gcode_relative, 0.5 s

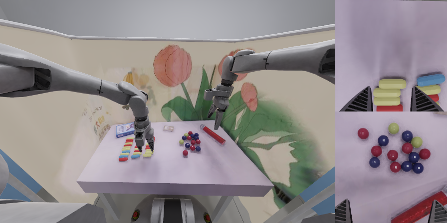R 431 -245 205, 0 8 -100, 100 0 0, 119. L 317 163 66, 6 0 -100, -4 100 0, 60. Base. Camera -122 25 578, 88 2 -48, 3 -100 1

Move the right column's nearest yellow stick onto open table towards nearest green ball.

T2 G91 G1 X-0.7 Y3.1 Z-41.5 A0.3 B-0.1 C-0.1 S60.2
